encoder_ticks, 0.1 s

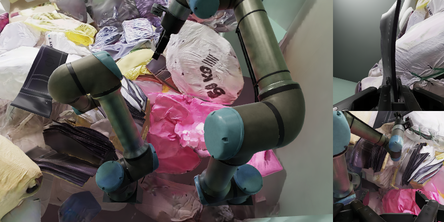R joints 102 -81 66 -67 -60 109, 443 96 573, -22 47 -85, 96 -7 -29, 87. L joints -60 -126 -118 49 136 -120, 511 647 331, 22 96 -19, 29 -25 -92, 14. Camera -159 32 1140, 50 2 -87, 2 -100 -1
3209,1125,2797,1285,1370,3290,87,1371,612,703,2604,3594,683,14

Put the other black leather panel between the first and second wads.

3209,1125,2797,1285,1370,3290,88,1368,597,712,2631,3604,700,4
